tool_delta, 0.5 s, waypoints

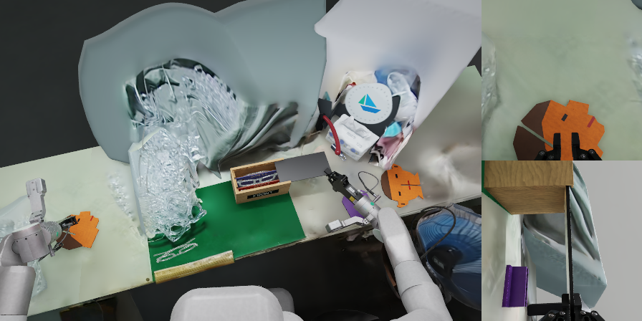R 285 1040 464, -67 -1 74, 1 -100 0, 4. L -555 1047 303, -16 87 47, 94 -1 33, 12. Camera 1133, -1 90 44, 100 1 0

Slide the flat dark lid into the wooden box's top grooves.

R521500510500500500496 L500500500500500500499
